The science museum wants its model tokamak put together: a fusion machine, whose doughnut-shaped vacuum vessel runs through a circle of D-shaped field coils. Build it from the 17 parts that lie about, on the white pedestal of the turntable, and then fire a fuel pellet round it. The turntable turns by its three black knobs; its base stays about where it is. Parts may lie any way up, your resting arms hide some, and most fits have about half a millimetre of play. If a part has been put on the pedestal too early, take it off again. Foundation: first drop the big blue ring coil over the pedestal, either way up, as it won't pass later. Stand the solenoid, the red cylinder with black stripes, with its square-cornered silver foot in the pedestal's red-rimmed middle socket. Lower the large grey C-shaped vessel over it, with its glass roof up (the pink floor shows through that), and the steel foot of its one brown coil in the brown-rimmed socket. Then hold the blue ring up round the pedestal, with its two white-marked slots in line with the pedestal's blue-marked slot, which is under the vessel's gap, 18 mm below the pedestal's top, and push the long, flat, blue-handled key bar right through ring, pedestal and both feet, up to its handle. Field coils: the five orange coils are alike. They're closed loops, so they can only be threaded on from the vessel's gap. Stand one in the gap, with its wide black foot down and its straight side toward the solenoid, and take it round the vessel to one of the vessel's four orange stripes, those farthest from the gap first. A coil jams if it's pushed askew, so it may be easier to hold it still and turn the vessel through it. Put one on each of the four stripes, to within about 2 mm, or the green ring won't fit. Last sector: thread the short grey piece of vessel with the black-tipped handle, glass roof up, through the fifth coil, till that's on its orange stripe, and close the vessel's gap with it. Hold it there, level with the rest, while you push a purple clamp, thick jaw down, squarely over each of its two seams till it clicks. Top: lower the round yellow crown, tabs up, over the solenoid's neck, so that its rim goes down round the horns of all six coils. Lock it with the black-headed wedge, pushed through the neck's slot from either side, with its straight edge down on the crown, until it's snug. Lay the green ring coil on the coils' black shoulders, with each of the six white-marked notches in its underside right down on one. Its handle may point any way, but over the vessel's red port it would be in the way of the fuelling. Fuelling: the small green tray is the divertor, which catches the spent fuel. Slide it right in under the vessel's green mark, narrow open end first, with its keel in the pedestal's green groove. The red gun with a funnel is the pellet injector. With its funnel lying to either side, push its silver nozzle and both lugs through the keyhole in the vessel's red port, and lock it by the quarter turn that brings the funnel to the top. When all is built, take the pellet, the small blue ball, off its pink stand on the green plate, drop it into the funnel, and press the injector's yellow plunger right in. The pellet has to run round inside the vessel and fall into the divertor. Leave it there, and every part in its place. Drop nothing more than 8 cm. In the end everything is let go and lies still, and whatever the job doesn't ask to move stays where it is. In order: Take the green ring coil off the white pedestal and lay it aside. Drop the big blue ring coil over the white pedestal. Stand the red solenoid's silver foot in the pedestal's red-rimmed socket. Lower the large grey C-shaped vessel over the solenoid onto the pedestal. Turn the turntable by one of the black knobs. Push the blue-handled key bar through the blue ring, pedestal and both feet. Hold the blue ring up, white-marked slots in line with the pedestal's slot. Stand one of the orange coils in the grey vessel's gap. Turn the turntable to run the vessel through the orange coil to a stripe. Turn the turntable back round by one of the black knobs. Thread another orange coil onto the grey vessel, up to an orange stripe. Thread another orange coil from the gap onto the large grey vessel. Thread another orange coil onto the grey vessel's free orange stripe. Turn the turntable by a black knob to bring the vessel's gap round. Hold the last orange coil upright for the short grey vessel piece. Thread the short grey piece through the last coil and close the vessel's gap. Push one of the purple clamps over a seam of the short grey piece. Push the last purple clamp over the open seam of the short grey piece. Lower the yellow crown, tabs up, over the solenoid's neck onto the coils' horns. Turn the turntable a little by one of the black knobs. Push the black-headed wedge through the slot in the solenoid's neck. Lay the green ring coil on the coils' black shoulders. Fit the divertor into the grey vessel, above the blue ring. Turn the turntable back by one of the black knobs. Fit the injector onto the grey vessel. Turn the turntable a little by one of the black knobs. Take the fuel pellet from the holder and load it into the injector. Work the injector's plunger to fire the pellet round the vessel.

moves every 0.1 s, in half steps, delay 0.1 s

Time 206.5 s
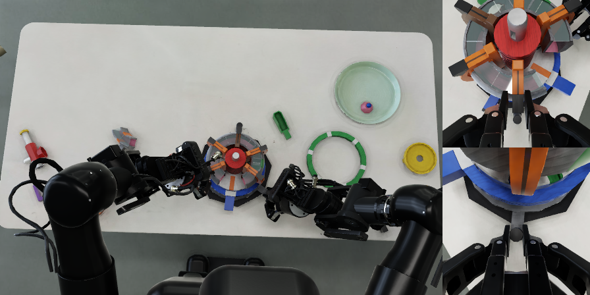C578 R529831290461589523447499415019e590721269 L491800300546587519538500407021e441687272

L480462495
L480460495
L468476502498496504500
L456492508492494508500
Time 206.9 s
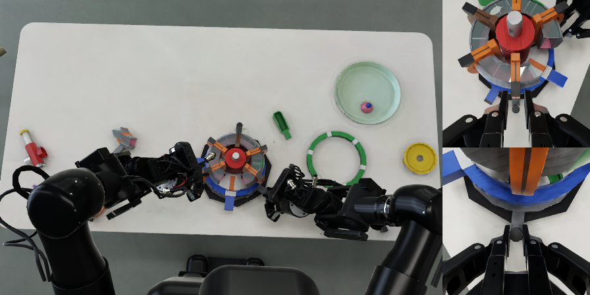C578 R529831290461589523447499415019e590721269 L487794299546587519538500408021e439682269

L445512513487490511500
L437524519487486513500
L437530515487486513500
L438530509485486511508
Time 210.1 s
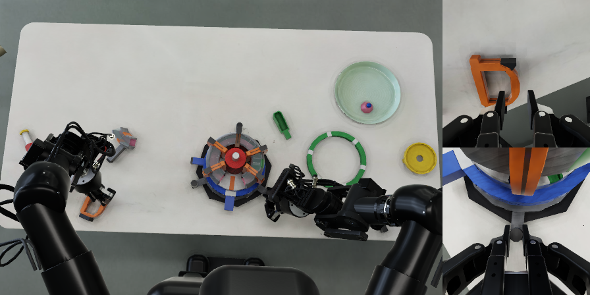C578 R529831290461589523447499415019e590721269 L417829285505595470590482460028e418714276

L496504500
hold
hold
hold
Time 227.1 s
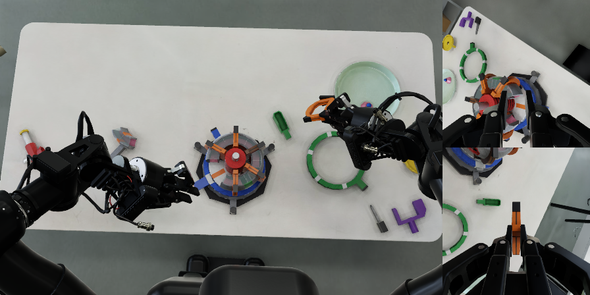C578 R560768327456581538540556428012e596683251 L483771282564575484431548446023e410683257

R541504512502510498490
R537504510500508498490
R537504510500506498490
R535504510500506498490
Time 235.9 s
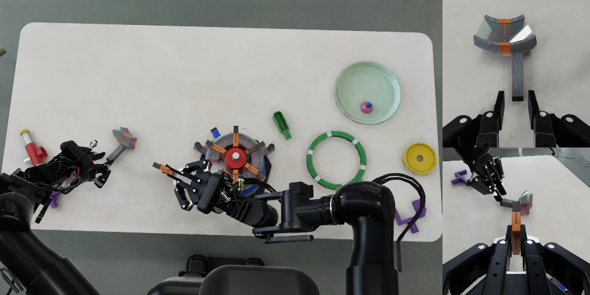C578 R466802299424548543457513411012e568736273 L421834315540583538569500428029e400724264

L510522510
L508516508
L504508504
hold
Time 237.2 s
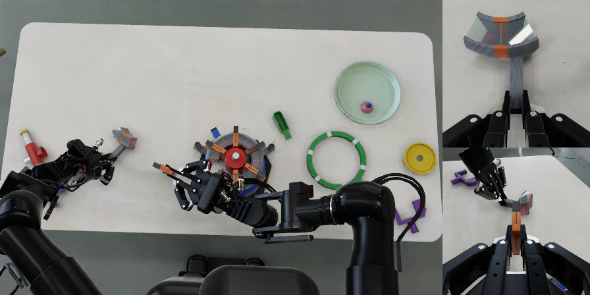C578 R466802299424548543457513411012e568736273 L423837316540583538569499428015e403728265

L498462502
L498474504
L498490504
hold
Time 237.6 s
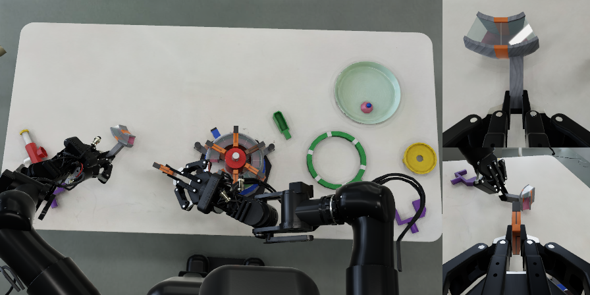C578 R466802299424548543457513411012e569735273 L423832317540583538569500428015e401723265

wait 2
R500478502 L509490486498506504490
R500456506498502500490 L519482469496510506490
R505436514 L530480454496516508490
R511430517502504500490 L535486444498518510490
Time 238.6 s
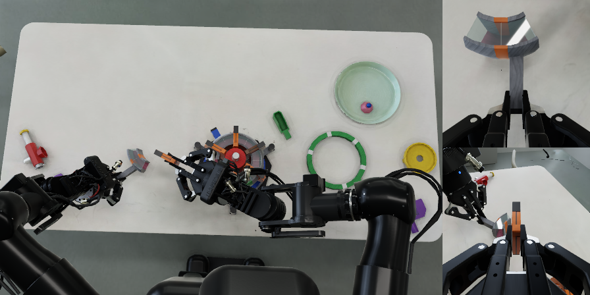C578 R472782305426548547454514412012e577725273 L433828298537589527552504415015e400712263

R542452532506506502490 L535480442500516506490
R552462536506508502490 L537476442502516504490
R554468535506508502490 L537476444502516502490
R558474535506508500490 L536470448502514502490
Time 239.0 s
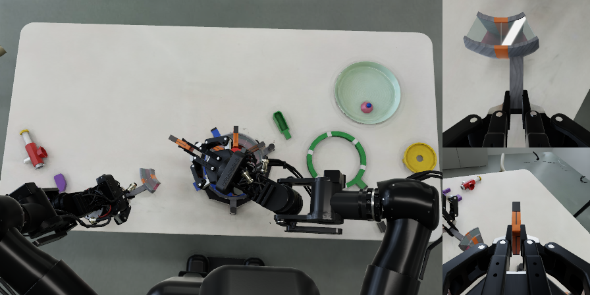C578 R480775311428546551450517415012e584719271 L439824287537590524543507410015e400707262

R562482535506508500490 L538464450504512502490
R562488533506510500490 L538462454506512502490
R566494531506510500490 L530470495504508502490e493484486
R567498527504508500490 L522474535e504488498
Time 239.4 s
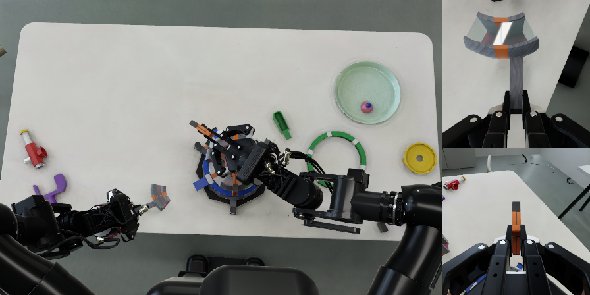C578 R493771318431543558445521419012e593716267 L446818278537590522533510406015e399702259

R569500527504508498490 L519476553504500500490
R569500525504508498490 L510486532
R569504523504508498490 L505496512
R569506521504508498490
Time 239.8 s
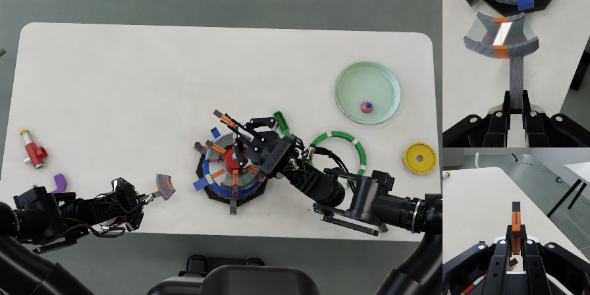C578 R507771324435542563441524423012e601714261 L449814285537590524533511406015e400700259

R571506519504508498490
R575506516504508496490
R573508514502508496490
R571508513502508498490
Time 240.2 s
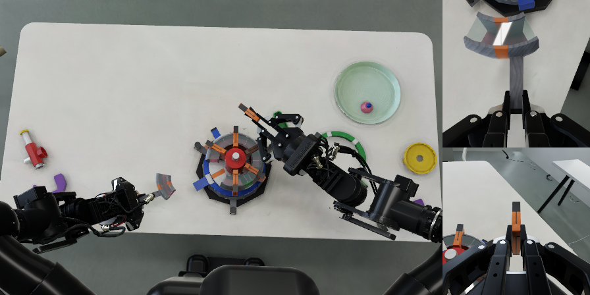C578 R521772327439542567438527427012e607713255 L449814285537590524533511406015e400700259

R575508512502508496490
R575510510502506496490
R573506510502506496490e528502463
R574506508500506496490
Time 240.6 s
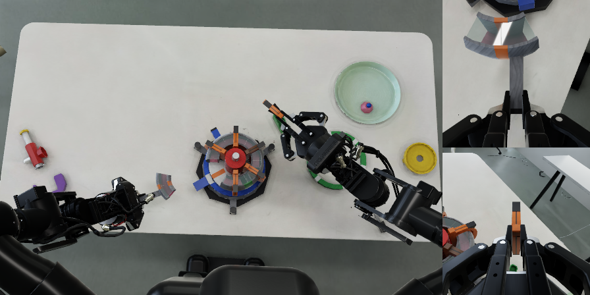C578 R535774329443543570436530429012e613712249 L449815285537590524533511406015e400700259

R572502508502506498490
R574500508502506496490
R576502504500504496490
R574498506500504496490
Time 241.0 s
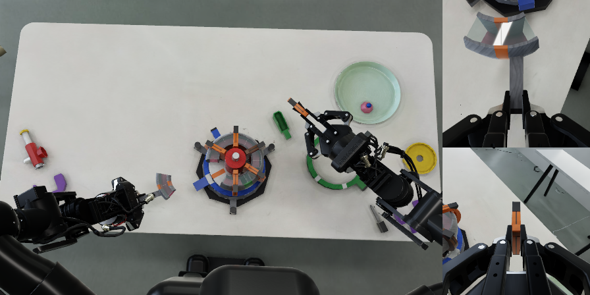C578 R548774330445543572435532431012e617711243 L449815285537590524533511406015e400700259

R574494508
R572488508
R569488509502504498490
R544492506
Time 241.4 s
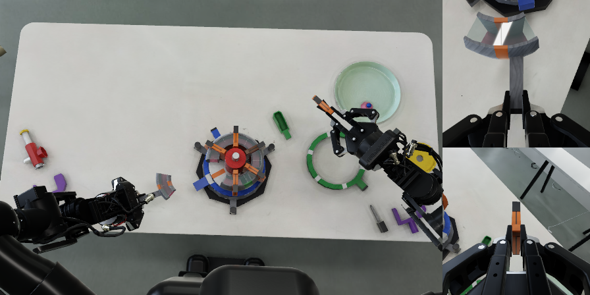C578 R562773331447544572435533432012e619709237 L449815285537590524533511406014e400700259

R532492504
R530490505
R534488508
R526490507
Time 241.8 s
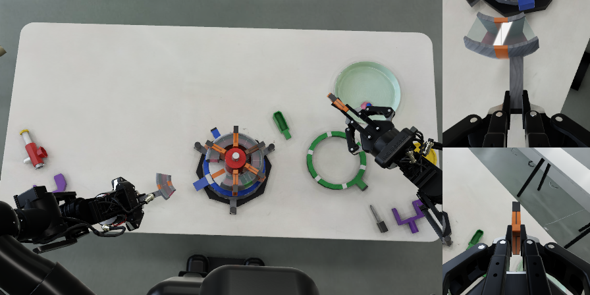C578 R570771332448545573434533432012e620709234 L449815285537590524533511406014e400700259

R520490505
R516492503
R514492503
R514492505
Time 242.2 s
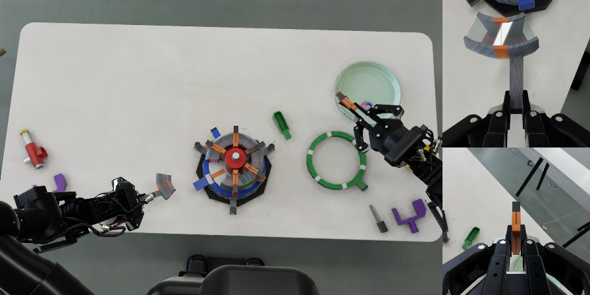C578 R574770332448545573434534432012e620708234 L449815285537590524533511406014e400700259

R512492505
R512492503
R506494502
R502496502
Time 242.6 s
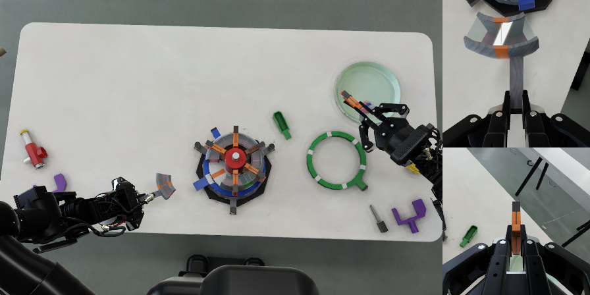C578 R577769333448545573434534433012e620708233 L449815285537590524533511406014e400700259

R498496502
R498496502
R498496502
hold
hold
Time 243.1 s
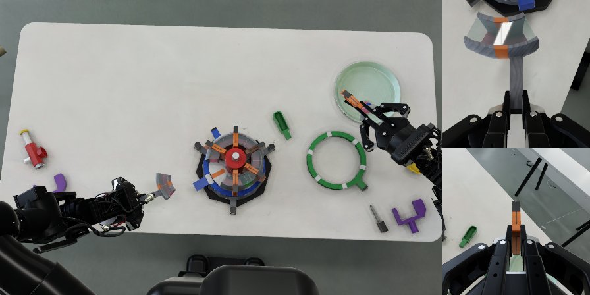C578 R576769333448545573434534433012e620708233 L449815285537590524533511406014e400700259

hold
R482490507
R467480514500498500490
R443484517500494502490
R431494519498492502490
R427500518496492502490
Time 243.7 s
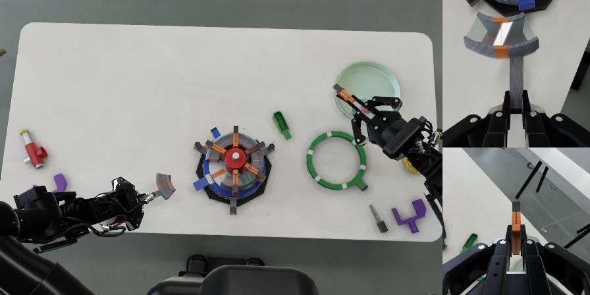C578 R567767336446545571435533431012e618708237 L449815285537590524533511406014e400700259

R427502518498492502490
R425506514498494502490
R426510512498494502490
R424510506498492502490
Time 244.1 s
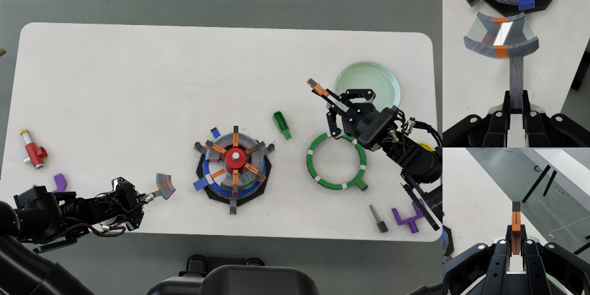C578 R555767339443545569437531429012e615709244 L449815285537590524533511406014e400700259

R424512504496492502490
R426512502496494502490
R426514500496494502490
R424516496496492502490
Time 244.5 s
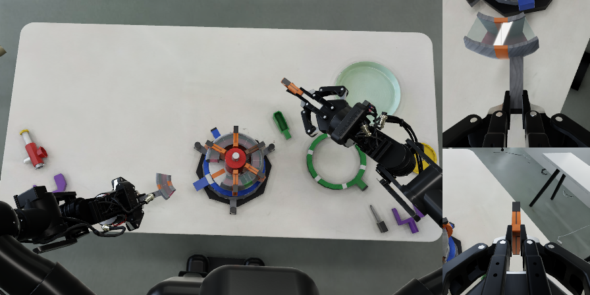C578 R539769340439545565440528425012e610711252 L449815285537590524533511406014e400700259

R426514496496492502490
R428516494496494502490
R427516490496494500490
R427518486496492500490
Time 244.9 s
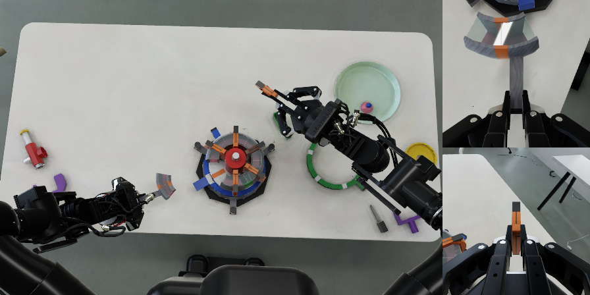C578 R525772340436546562443525422012e604714258 L449815285537590524533511406014e400700259

R425516484496492502490
R427518482496494502490
R431520479496494502490
R431520475496494502490
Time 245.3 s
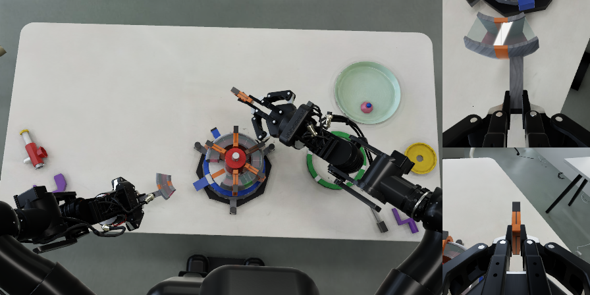C578 R510775337433546558446523419012e598716264 L449815285537590524533511406014e400700259

R429520473496494500490
R431520471494492500490
R430520469494492502490e467526518
R435522471496494502490e467528516
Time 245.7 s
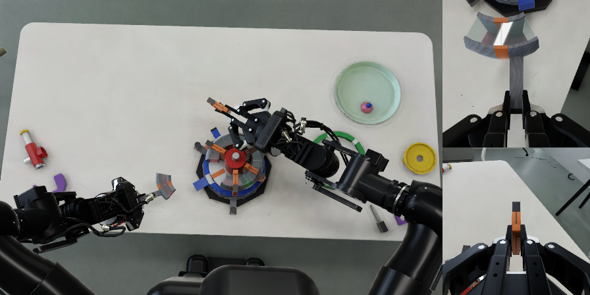C578 R497778332430547554449520416012e591720268 L449815285537590524533511406014e400700259

R434522467496494502490
R436524463496494500490
R438524461496494500490
R440524461496494502490
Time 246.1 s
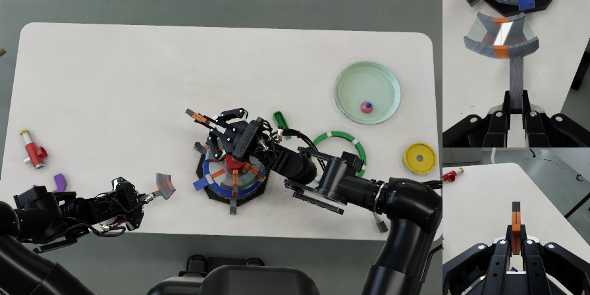C578 R485783325428547550452518414012e584724271 L449815285537590524533511406014e400700259

R442528459496494502490
R444532457496494502490
R446532455496494502490
R456538452496494500490
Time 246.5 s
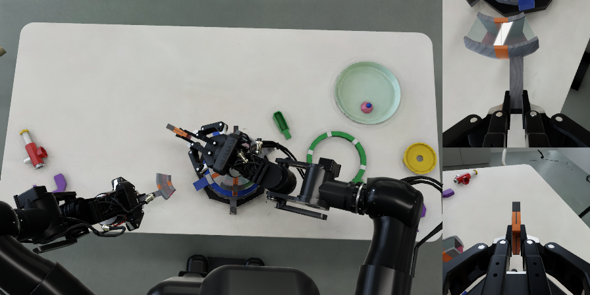C578 R475787319425547547454515412012e578729272 L449815285537590524533511406014e400700259

R464544450
R470544451498496500490
R478530465
R489522471
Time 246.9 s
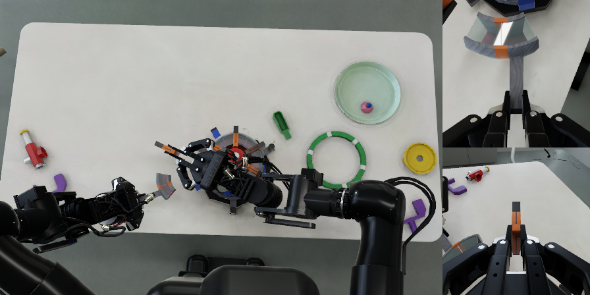C578 R468794310424548544456513411012e573734273 L449815285537590524533511406014e400700259

R495520472
R494522466
R497518472e504526492
R497516476e504524492
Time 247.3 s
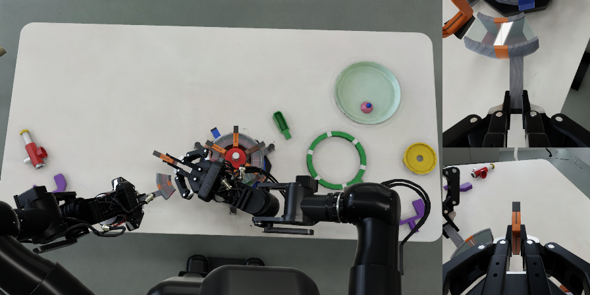C578 R467798305424548544457514411012e572738272 L449815285537590524533511406014e400700259

R497512482
R497510484
R497510482
R497512482
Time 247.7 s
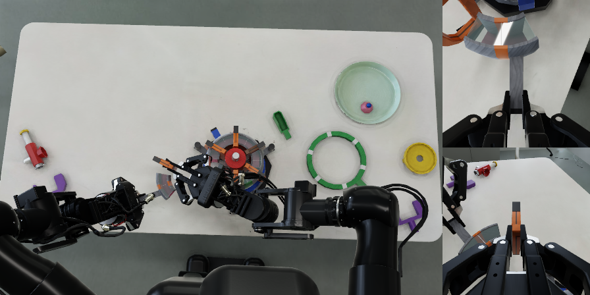C578 R467800302424548544456513411012e572741271 L449815285537590524533511406014e400700259

R495510484
R498506490
R498502492e506512494
R498502496e506512494
